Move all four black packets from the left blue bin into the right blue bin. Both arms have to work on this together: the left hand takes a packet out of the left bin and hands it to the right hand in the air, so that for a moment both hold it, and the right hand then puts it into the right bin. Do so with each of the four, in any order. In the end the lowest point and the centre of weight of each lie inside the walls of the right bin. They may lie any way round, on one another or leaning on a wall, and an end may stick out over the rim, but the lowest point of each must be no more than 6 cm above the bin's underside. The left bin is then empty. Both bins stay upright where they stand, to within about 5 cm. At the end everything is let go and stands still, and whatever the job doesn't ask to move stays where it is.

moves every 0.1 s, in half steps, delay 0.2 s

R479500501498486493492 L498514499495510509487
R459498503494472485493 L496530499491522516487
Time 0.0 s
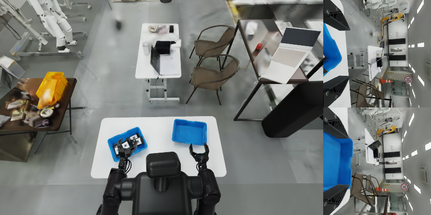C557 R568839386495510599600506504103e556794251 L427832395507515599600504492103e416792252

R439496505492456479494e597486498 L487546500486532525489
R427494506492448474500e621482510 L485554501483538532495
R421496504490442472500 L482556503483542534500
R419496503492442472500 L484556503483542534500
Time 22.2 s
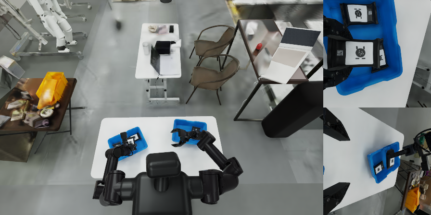C557 R511837389424563513500479598096e599779307 L431867387503591542599492511058e406794286

L576472512506564513490
L578470513506564513490
L575468516508562513490
L579470515508562513490
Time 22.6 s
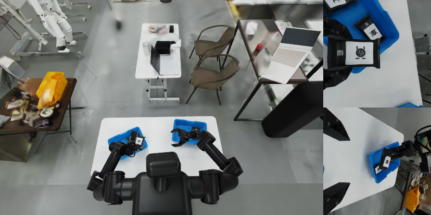C557 R511837389423563513500479598096e599779307 L447863388515590541594500466058e399788296

L577470515508564513490
L577468517508564513490
L576468518509564511490
L579466517509564511490
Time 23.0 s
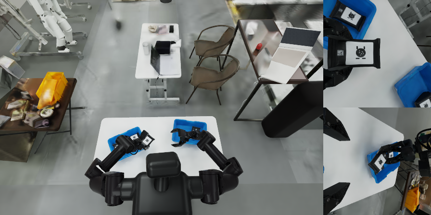C557 R511837389423563513500479598096e599779307 L463859388525590536570509429058e396780310

L577468517510562514490
L579468517511562512490
L583468516509562511490
L565474515507552511490
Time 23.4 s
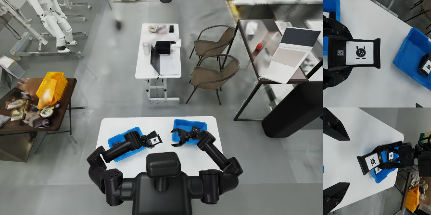C557 R511837389423563513500479598096e599779307 L478854389533591526531516406058e397770325

L556476514508542509490
L530486512505522504490
L514490509502508501490
L501496504
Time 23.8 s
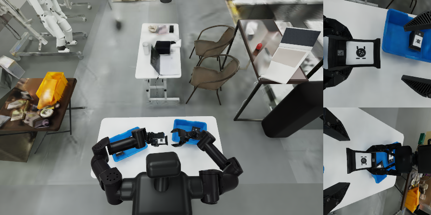C557 R511837389423563513500479598096e599779307 L489851391534592520502521402058e402764334

L503494503
L506494502
L506494502
L506496502
L505496504
L505496504
L506494502
L506494502
L506494502
L506496502
L506496502
L506496502
L506494502
L506496502
L503496503
L503496503
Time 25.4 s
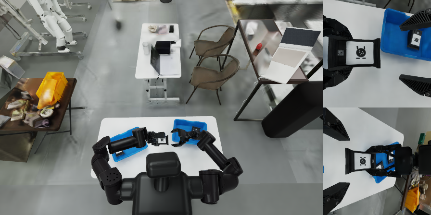C557 R511837389423563513500479598096e598779307 L489851391534592520501520402058e403763335

L501496503
L502496501
L504496501
L503496503
L501498503
hold
L502498501
L502498501
R478520503 L502496501
R456542507 L501496503
R439552505 L501498503
R439552507499498502500
R446544510
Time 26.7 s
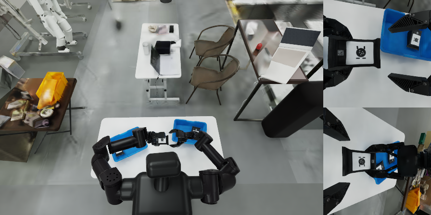C557 R504844390424563513500480598096e594782309 L489851391534592520501520402058e403763336

R453536510
R473516506502500501460
R489504501500500500460
R501502503500502500460
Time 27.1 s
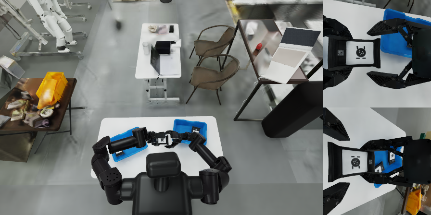C557 R495851391423562512499480598091e586785312 L489851391534592520501521402058e403763336

R503502503500502500470
R502502501500500500481 L504496501
R500502500500500500484 L504496501
R500502500500500500484 L504496501
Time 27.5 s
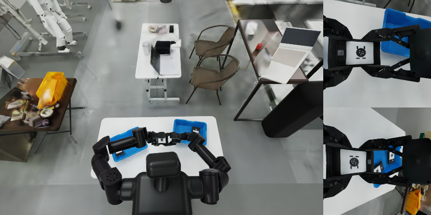C557 R495851391423562512499480598059e585786312 L488851391534592520501520402058e403763336

R500502500501500498484 L504496501
L504496501
L504496501
L504498499
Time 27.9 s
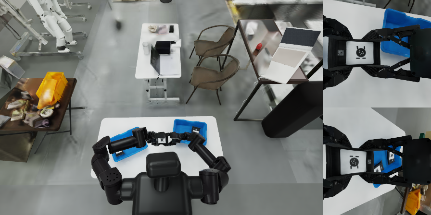C557 R495850391423562512499480598059e585786312 L488851392534592520501521402058e403763336

L504498499
L504498499
L504498499
L504498499
L504498499
L504498499500500500516
L503498499500500500516
L503498499501500498513
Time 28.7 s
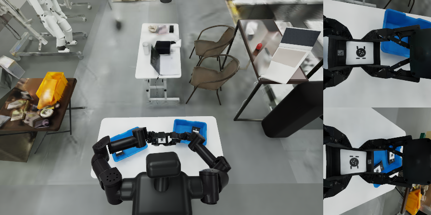C557 R495850391423562513499479598058e586786312 L488851392533592520501521402060e403763336

L496502501500500500505
L490508499
L488510498
L488510498
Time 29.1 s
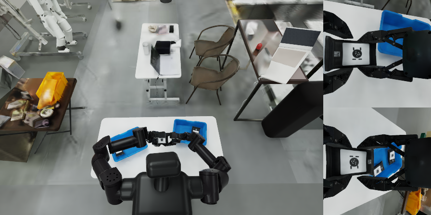C557 R495851391423563513499479598058e586786312 L491849392535591520501521402073e403763336

L488510498
R531480502499506502490 L466486495499498502517
R563462501497512501490 L446462491499496502517
R582478520496534501490 L412476511496484499514
R579500534495554503490 L393502526494474498506
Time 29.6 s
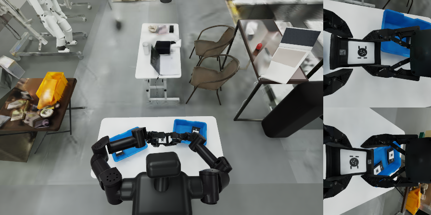C557 R500847391423562515503481598059e589785309 L485847390534592520502520402085e399762334

R566520530492560504490 L373536534490464499460
R557528531492560506490 L377550536490462497460
R550530533492560506490 L376556539490462497460
R550528535490560505490 L377556536489462496467
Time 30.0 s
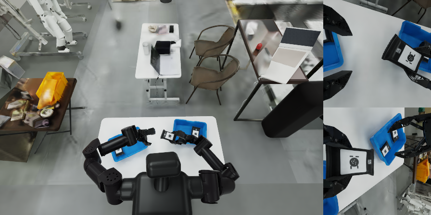C557 R515849400434562543543485589059e593786299 L464850397532592522523515404065e391760328

R547526536492560506490 L378554538489462496480
R546524538494560506490e437538467 L380556539489462496489
R545526536491560508490 L388558535490466497500
R546524540491562508490 L400560530492470498500
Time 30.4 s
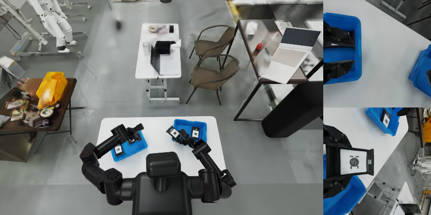C557 R526856408457563564578490562059e585792292 L440861405529593523548507412033e389762324

R547524543493562508490 L424558521492476498500
R546526540493562508490 L442554517494482498500
R548532541491562508490 L474532508496492499500
R546532545493562508490e427506544 L492514499
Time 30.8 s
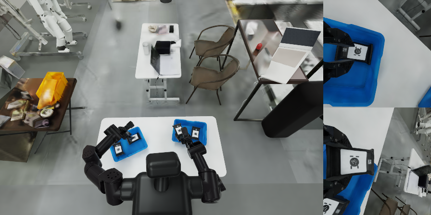C557 R537862416486566574597496522059e570798291 L423872411526593524562503422033e392765325

R539534542496552507490e452496552
R536540537495538503490
R518524523497520501490
R502502513501506503490
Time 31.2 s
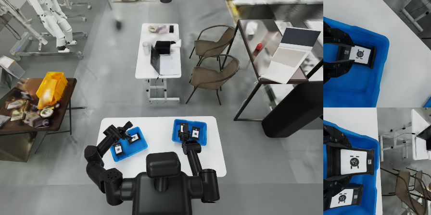C557 R546870423511570571599499486059e558799297 L422873411526594524563502422033e394766325

R502494507
R503496503
R503498503
R503498503
